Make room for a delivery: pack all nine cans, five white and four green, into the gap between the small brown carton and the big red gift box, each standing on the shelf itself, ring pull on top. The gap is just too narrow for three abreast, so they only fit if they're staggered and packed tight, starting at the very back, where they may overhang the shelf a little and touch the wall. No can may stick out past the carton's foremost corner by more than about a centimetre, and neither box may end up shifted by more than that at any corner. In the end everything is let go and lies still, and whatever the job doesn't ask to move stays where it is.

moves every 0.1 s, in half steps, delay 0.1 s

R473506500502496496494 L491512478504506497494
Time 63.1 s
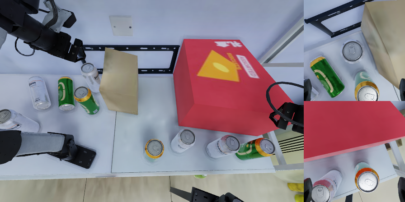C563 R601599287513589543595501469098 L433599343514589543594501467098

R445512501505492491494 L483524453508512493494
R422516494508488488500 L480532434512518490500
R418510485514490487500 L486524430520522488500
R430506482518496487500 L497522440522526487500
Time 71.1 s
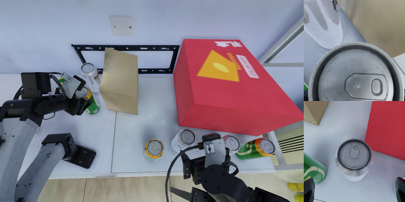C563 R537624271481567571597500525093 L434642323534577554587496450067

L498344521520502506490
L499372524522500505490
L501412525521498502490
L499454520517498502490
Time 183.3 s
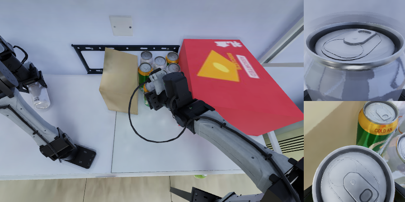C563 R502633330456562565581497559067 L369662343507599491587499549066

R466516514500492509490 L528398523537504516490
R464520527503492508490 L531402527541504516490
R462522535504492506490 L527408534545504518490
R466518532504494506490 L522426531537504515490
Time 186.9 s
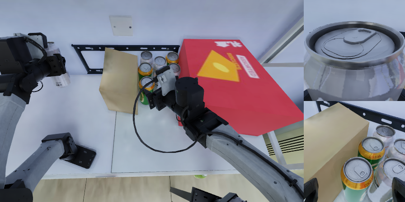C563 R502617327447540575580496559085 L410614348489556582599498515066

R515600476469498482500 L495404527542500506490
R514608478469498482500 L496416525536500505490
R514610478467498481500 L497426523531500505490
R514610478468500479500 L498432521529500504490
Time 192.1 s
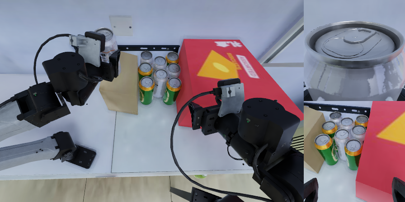C563 R539595299478552582597501525085 L468589339527515595596501472066

R560602443451514491500 L555490485508496497490
R569604439448518492500 L566492480507496499490
R552596446453514492500 L555498485
R550592447454512492500 L551504483504494500490
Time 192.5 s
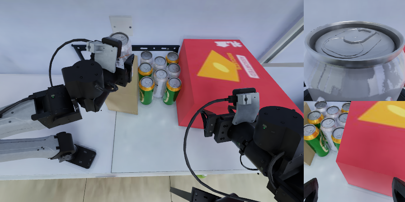C563 R548599294485558580599503517085 L480588335531512594595502468066

R554592447454512492500 L552506482504492500490
R567592444454516492500 L562508475504492500490
R549584449459510493500 L553508480
R542584448458508494500 L548518480504494502490
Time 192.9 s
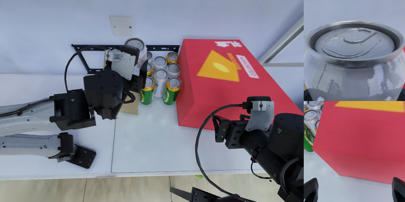C563 R558602290493562578600504506085 L490589331533510594594502467066

R545588447457510496500 L548526477504492502490
R556590443456516498500 L559534472504490502490
R540586448458510499500 L548532477503494504490
R532582451458508499500 L537548481502494505490
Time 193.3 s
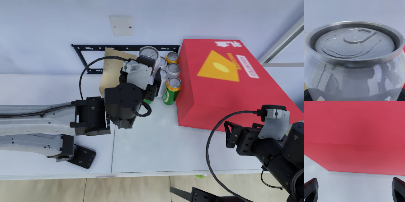C563 R567604285501565576600504496085 L500592326533508594594503466066

R532582451460506500500 L523560485501492507490
R541582447460510500500 L524580483502490510490
R530578450462508501500 L522588484501492516490
R516572452462504503500 L518606482500494518490
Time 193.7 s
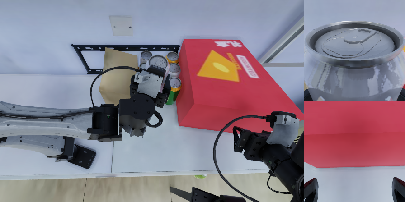C563 R575607281509567573599502487085 L506596323533506594595501467066

R508568454464502504500 L512610486499494515490
R511566452463504506500 L512616486501492512490
R507566456465504507500 L508602488501494512490
R499564463465500507500 L503604490501494512490
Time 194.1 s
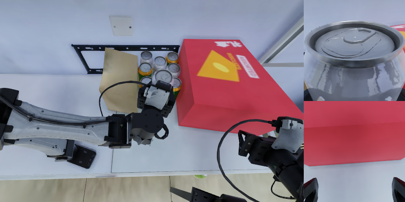C563 R579608278513568572598500482085 L511608320532507594595503468066

R490562468467496508500 L496604494502494510490
R488562471467496508500 L494612495502494510490
R489560472469498509500 L495624497501496516490
R489560472469498509500 L493620501502498519490
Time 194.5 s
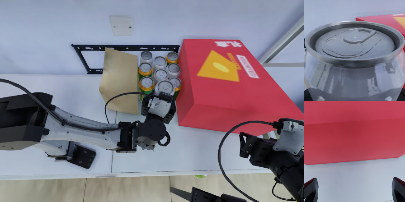C563 R579609278514569571598499482085 L513621319532507595595503468066

R489560472469498509500 L492606503503498517490
R489560472469498509500 L487584503503498515490
R489560472469498509500 L485572508502498514490
R489560472469498509500 L482564513502498514490
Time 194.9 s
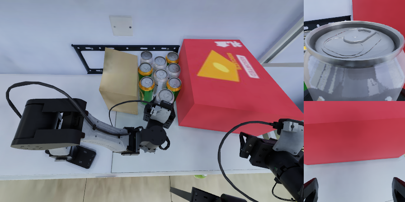C563 R579609277514569571598499482085 L515633319532506595595504468066

R490554475471498508500 L482564513501500516490
R491546478474498507500 L481566515501500521490
R492544480474498507500 L480566512500500522490
R492544480474498507500 L483552507501502521490
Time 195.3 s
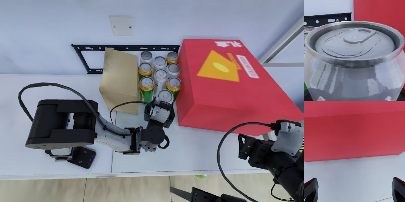C563 R579611277513571569598499482085 L515636320531505595595501468066

R492544480474498507500 L483540503501502521490
R492544480476498508500 L483530503501502521490
R492542480476498508500 L483528503501502521490
R492538480478498507500 L483530503500500522490
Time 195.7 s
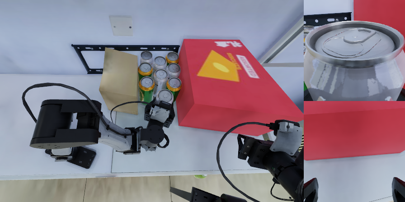C563 R579612277513572568598500482085 L516636321532504595595500468066

R494534481479498505500 L483530503501500521490
R494532481482498504500 L483530503499500520490
R495530484482500504500 L483530503499500520490
R495530484482500504500 L483530503499500520490
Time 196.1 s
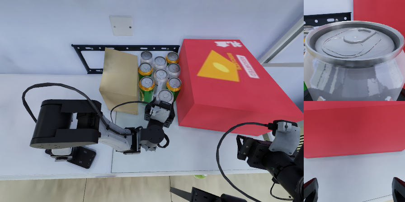C563 R579612276512574567598500483085 L516636321532504595595500468066

R495530484482500504500 L483530503501500521490
R497530483482500504500 L483530503501500521490
R497530483482500504500 L483528503499500520490
R496530482482500504500 L484528501499500520490
R495530484484500505500 L484528501499500520490
R495528484484500505500 L484526501500500518490
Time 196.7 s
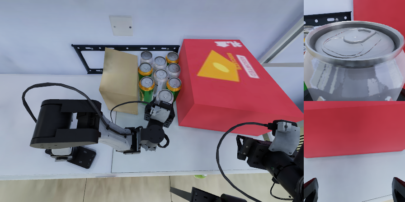C563 R579612276512574567598500483085 L516637321532505595595502468066

R495528484484500505500 L484524501499500515490
R495528484484500505500 L484524501499500515490
R495528484484500505500 L484524501499500515490
R495528484484500505500 L484524501499500515490
R497526485485500503500 L484524501499500515490
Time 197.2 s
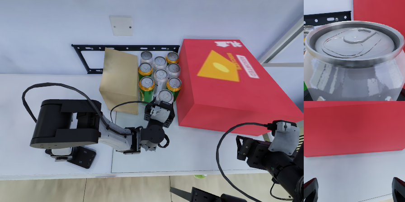C563 R578613276512575565598500483085 L516637321532505595595502468066

R497520489489500503500 L484524501499500515490
R499512493495500502500 L484524501499500515490
R500506496 L484524501499500515490
R499504497 L486520502500500513490
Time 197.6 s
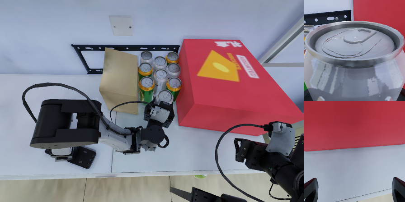C563 R578616275510578562598501483085 L515638321532506595595504468066

L490512502500500509490
L496502500
hold
hold
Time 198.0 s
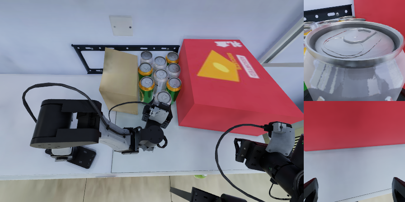C563 R578616274510578562598501483085 L514640321532508595594508468066

hold
hold
hold
hold
hold
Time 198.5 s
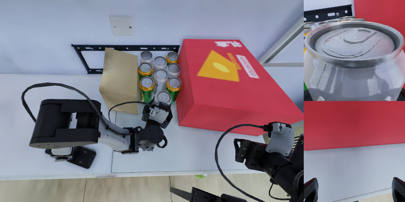C563 R578616274510578561598501483085 L514640321532508595594508468066

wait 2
L502502514503492495490
L502502530505482489490
L507504544508484488490
L514508552510488489490
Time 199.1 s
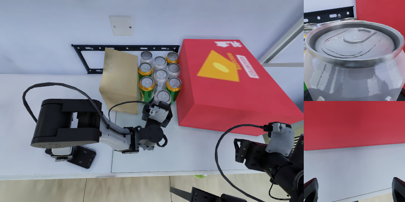C563 R578616274510578561598501483085 L514639323529506595595507470066

L511512539506494492490
L513510527506498492490
L515516510504502493490
L512528506
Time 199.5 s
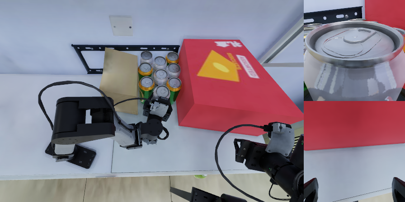C563 R578616274510578561598501483085 L513641329524502597597506476066

L510536503
L509538505
L507540504499502502490
L507542504499502506490
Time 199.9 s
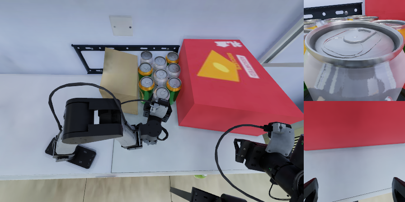C563 R578616274510578561598501483085 L513644329524502597597506476066

L504548502498502513490
L501558503496504521490
L497552496496502525514
L492546489496500529510
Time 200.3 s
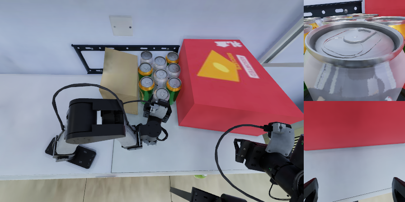C563 R578616274510578561598501483085 L513645329524502597597506476067

L490524488497500523509
L489502490498500517500
L485486463500502509500
L480486438501502507500
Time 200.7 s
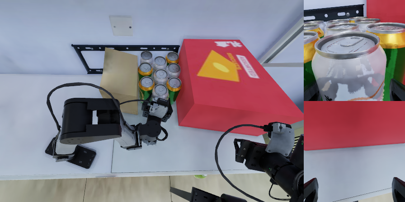C563 R578616274510578561598501483085 L512641328523501597597504477076

L475504418500502513514
L475514422501498516514
L474520437500496518508
L476526463501494521500
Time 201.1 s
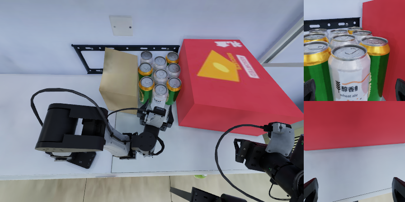C563 R578616274510578561598501483085 L510635315526499597597499474089

L485498468500494513506
L495468466501494507506
L500476473502496510500
L506498483502498514500
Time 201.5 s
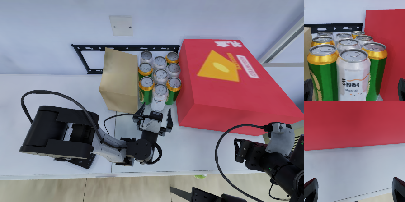C563 R578616274510578561598501483085 L508628310523498597597494477095

L506526496503498521500
L507534499502500526500
L509534500503500524500
L510534498503502524500
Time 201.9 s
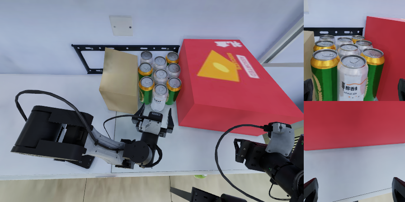C563 R578616274510578561598501483085 L507626308522498598597492478095

L510534498503502521500
L510534498503502521500
L510534498503502521500
L510534498503502521500
L510534498503502521500
L513534497503502521500
L510534498503502521500
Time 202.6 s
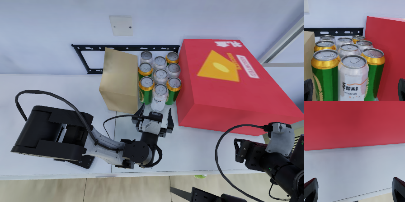C563 R578616274510578561598501483085 L507626308522498598597493478095

L510532498502502519500
L510526498503502517500
L510526498502502514500
L510524498503502513500
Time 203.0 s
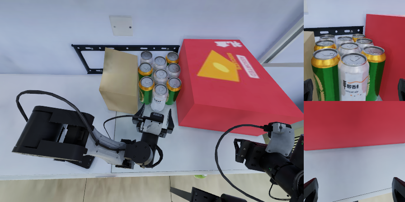C563 R578616274510578561598501483085 L507627308522498598597496478095

L507524499501502512500
L507522499501502512500
L507520499501502512500
L507518499502502510500
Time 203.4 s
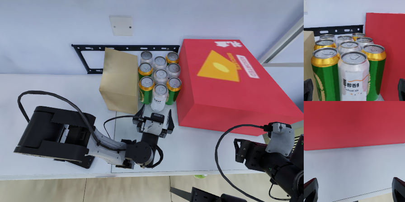C563 R578616274510578561598501483085 L508628308522498598598498478095

L507516499500502509500
L507516499501502507500
L507516499501502507500
L507514499501502507500
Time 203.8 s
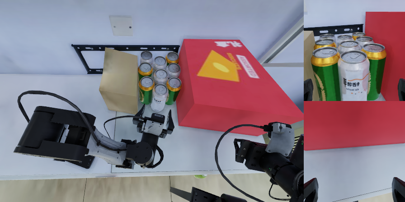C563 R578616274510578561598501483085 L508628308522499598598499478095

L507514499501502507500
L507514499501502507500
L507514499501502507500
L507514499501502507500
L507514499501502507500
L507514499501502507500
L507514499501502507500
L505510498
